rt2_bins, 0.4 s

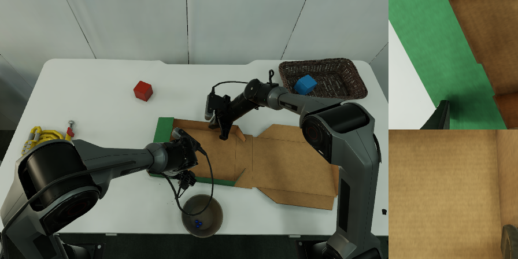R 408 -53 42, 5 50 -86, 99 -14 -2, 2. L 243 95 62, 19 25 -95, -53 -79 -31, 99. Camera -1 17 750, 49 -1 -87, -2 -100 0

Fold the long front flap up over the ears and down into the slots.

0 128 128 128 128 128 128 255 130 127 129 98 147 129 0
